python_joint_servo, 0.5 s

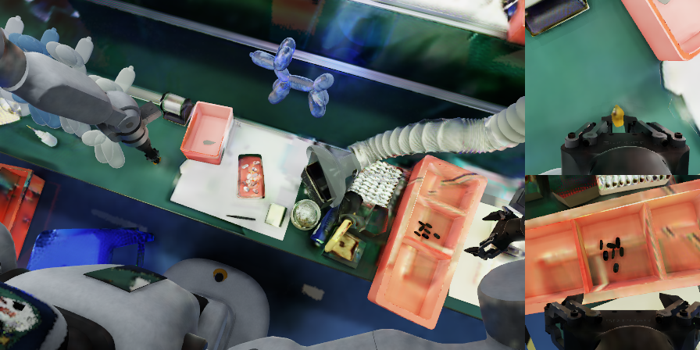R joints -125 -41 22 49 67 21 -63, 437 -671 150, 4 10 -99, 94 -35 0, 100. L joints 128 71 -35 -103 -138 22 0, 399 258 12, 0 0 -100, -48 -88 0, 17. Camera 144 -198 966, 31 11 -94, 33 -95 0
right.servo_j([-2.174, -0.718, 0.378, 0.848, 1.175, 0.373, -1.106])
right.gripper.move(0.100)
left.servo_j([2.236, 1.240, -0.604, -1.796, -2.402, 0.382, 0.008])
left.gripper.move(0.017)

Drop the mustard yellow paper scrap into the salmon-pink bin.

right.gripper.move(0.102)
left.servo_j([2.143, 1.239, -0.594, -1.842, -2.382, 0.423, 0.037])
left.gripper.move(0.015)
